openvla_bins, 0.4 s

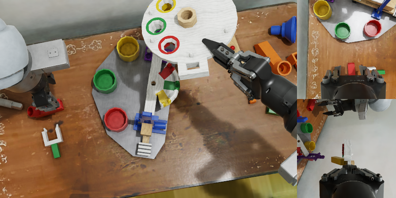R 98 -90 588, -67 -59 45, -24 -40 -88, 8. L -208 -11 794, 5 19 98, 23 95 -19, 50. Camera 864, -2 -23 -97

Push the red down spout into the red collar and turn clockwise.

128 128 128 128 128 128 0 128 132 136 119 113 121 129
